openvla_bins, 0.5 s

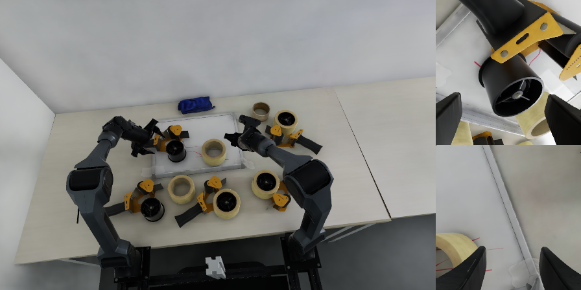R 103 -8 1032, -2 7 100, 96 30 0, 47. L -252 -5 1032, 48 33 82, 51 -86 5, 73. Camera 1001, -2 -50 -87

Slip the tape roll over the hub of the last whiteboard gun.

92 124 131 150 127 74 118 96 113 139 111 121 71 188
